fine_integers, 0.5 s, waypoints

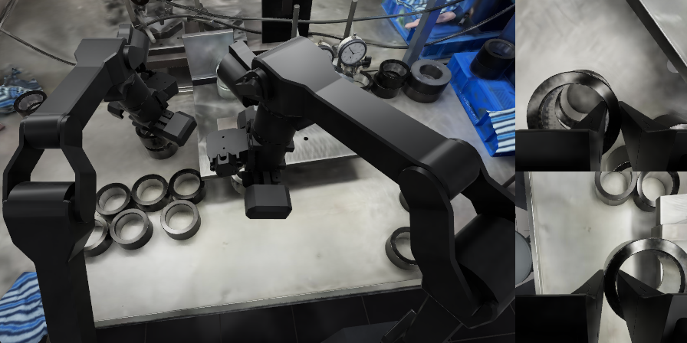R 285 -27 156, -3 23 -97, 100 -1 -3, 9. L 490 149 73, 17 -15 -97, -59 -81 2, 10. Camera 9 -8 632, 54 -5 -84, -11 -99 -1
28470,-2660,15557,-20993,-20741,-2066,929,48967,14853,7264,28872,-9345,3214,955

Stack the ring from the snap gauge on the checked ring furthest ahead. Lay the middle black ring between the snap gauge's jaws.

28470,-2660,14557,-20979,-20773,-2108,0,49166,14830,6064,28952,-9206,3209,3438
